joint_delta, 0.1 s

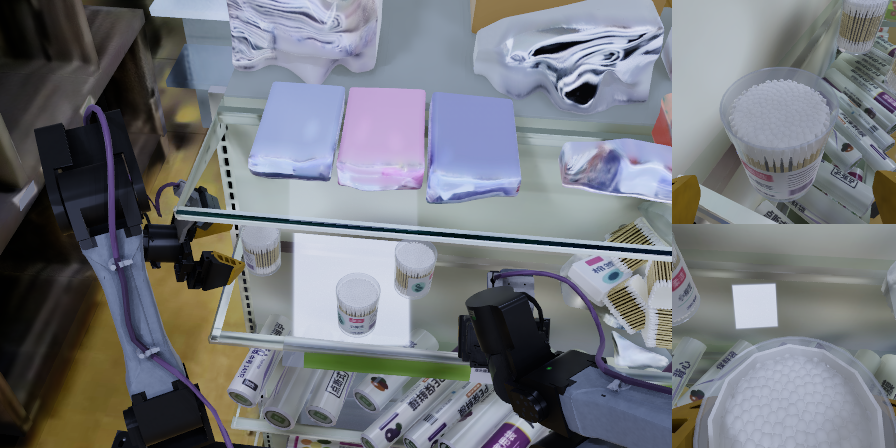R joints 38 45 7 -3 32 20, 229 -160 72, 83 -2 -56, 2 -100 7, 62. L joints 30 119 63 -48 69 104, 341 247 63, 39 -85 -35, -91 -42 1, 83. Camera -354 -2 846, 69 8 -71, 12 -99 0

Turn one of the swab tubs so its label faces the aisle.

R567654594483724726487 L500500500500500500501
